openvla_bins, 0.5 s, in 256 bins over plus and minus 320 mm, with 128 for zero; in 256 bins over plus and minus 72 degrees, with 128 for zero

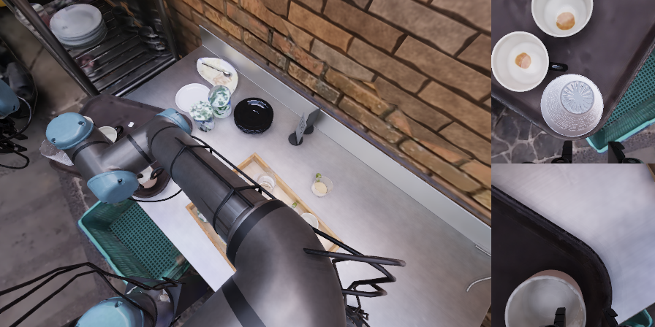R -338 58 720, 0 40 92, 25 89 -39, 34. L -658 -60 664, -4 31 95, 25 92 -29, 34. Camera 766, 0 -40 -92

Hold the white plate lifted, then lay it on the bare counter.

134 125 117 128 128 128 100 128 128 128 128 128 128 98
